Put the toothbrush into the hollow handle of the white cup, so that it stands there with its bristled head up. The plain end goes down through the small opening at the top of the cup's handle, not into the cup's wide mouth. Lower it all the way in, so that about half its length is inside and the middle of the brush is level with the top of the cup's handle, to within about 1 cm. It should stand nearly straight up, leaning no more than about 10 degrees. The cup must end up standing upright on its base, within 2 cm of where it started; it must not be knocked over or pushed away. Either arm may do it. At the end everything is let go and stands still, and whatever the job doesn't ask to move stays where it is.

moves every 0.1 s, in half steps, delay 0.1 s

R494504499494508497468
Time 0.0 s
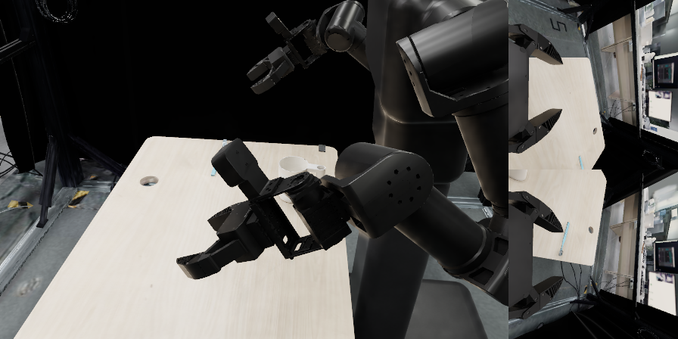C532 R493619545421560489487501599094e611605526 L474617379425558531538500592095e594606367

R489506496491516494468
R477504490485524493460
R471504489481528493463
R467506488482528499477
R479500492490518496488
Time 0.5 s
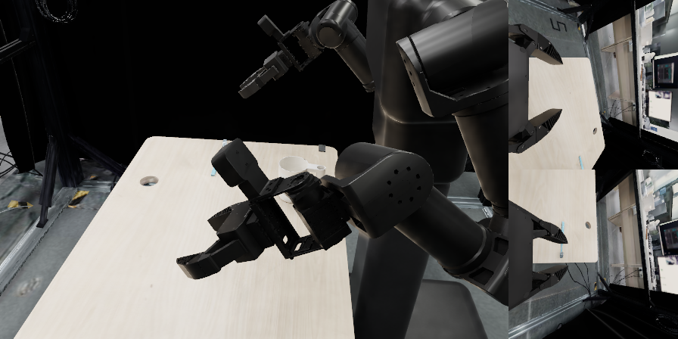C532 R489621544423564497507513599048e600610522 L474617379425558531538500592095e594606367

R483506491488520488500e482484580
R479508494485530483500e465484589
R479506503479542478500e442494565
R480498501473552477500e427500538
R480494499470560475500e429502524
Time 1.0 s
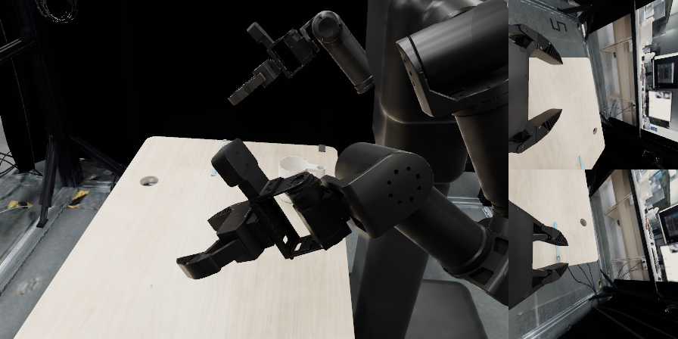C532 R483626541425566502518518597041e594611521 L474617379425558531538500592095e594606367

R480494497468564474500e436502516
R485504493464568472500e440502508
R492520488463568465500e444502497
R497536481464564463500e446504485
R497544471467554466500e453504480
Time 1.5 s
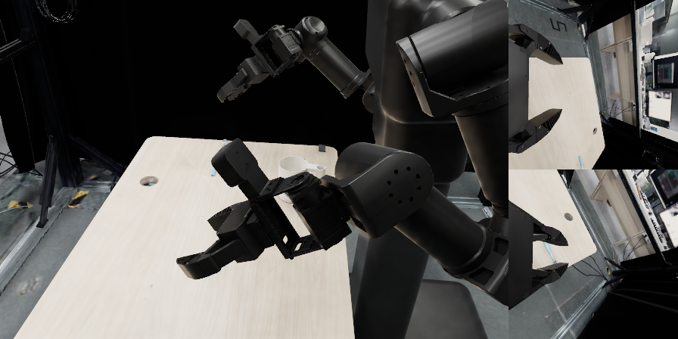C532 R478625541435574517553528580041e585611524 L474617379425558531538500592095e594606367

R490538462476540476500
R489526470483532483500
R500528476489530482500e494408702
R507538473488532478500e455382693
R508542475488534476500e421374657
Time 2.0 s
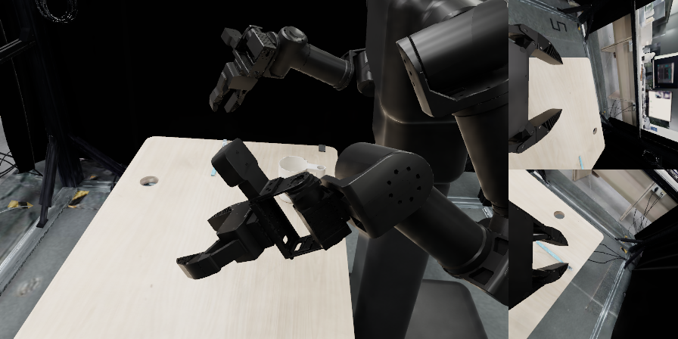C532 R475631534455587519580530552041e579603542 L474617379425558531538500592095e594606367

R511546484488538474500e404384612
R512544490488540476500e401406566
R506538491490536478500e414436528
R496532485491530482500
R492532485489530484500
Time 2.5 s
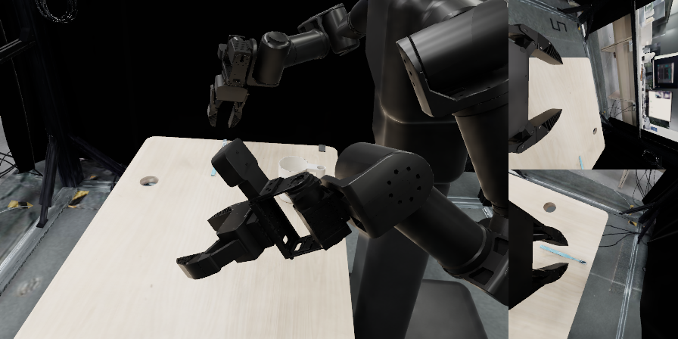C532 R476641529479596517596517520041e560583562 L474617379425558531538500592095e594606367

R495534483487530484500
R494534489488526486500
R493532491490522488500
R497530491491518490500e472492487
R497518495495514493500e474482498
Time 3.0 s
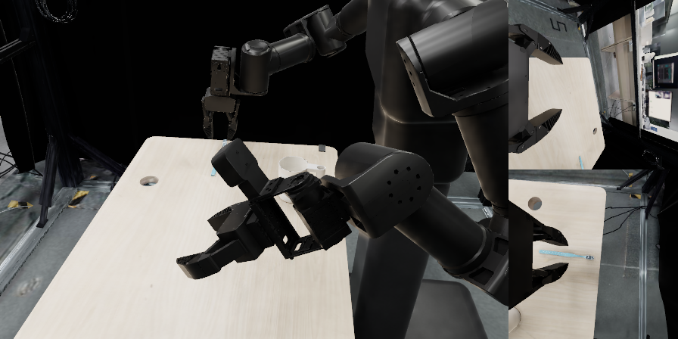C532 R476650525495599509600506497041e550583557 L474617379425558531538500592095e594606367

R494512501499508496500
R494514501498506498500
R499516496496506497500
R499514496496506497500e484484501
R498514498496504497500e481478505
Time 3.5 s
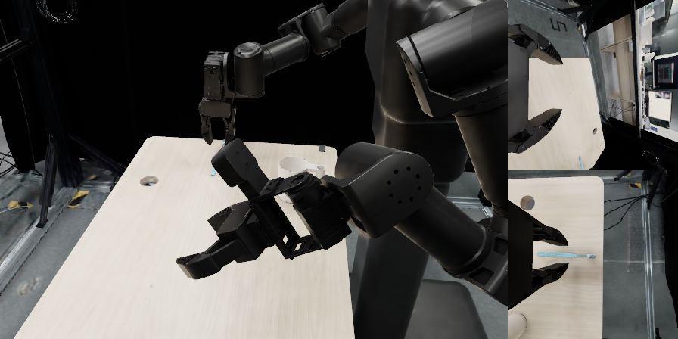C532 R475654524499600506599502489041e547582556 L474617379425558531538500592095e594606367

R495508505500504498500
R497506504
R500504498
Re493490503
Re493490503
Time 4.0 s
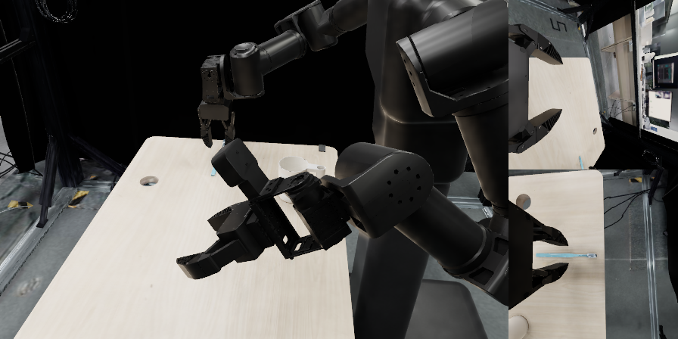C532 R475656524500600505599500487041e544579556 L474617379425558531538500592095e594606367

R497498504
hold
hold
R502504502500500500486
R501510504500500500486
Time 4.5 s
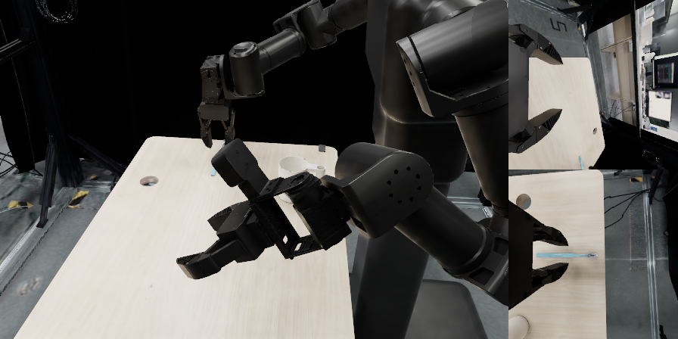C532 R474655524500600505599500487039e544578556 L474617379425558531538500592095e594606367

R503514507500502500489
R505514507e495488505
R505514507e493484507
R501506508
R501508504
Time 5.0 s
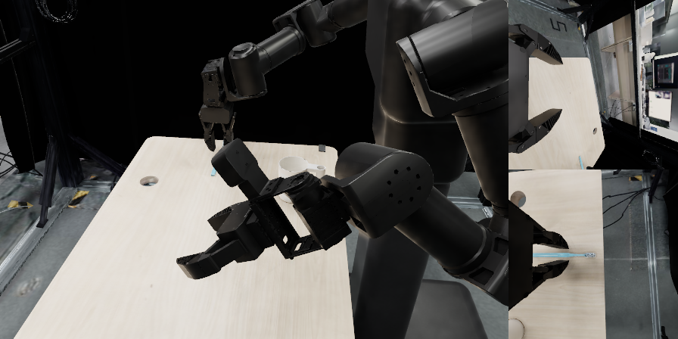C532 R475658525500600505599501486028e543577557 L474617379425558531538500592095e594606367

R501512504
R501514504
R504516503
R504514501
R504510499
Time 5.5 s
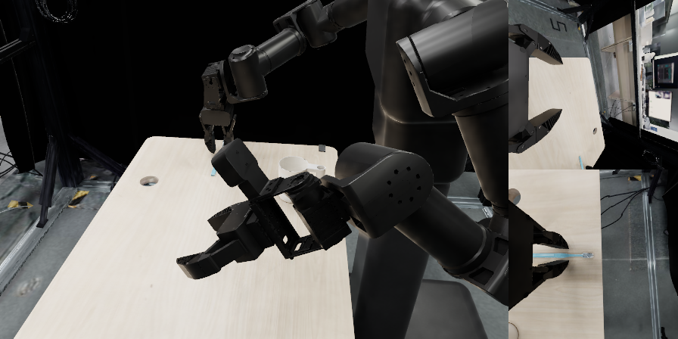C532 R475661527500600505599501486027e544577557 L474617379425558531538500592095e594606367

R502508498
R500510498
R500510498
R500510498
R500510498
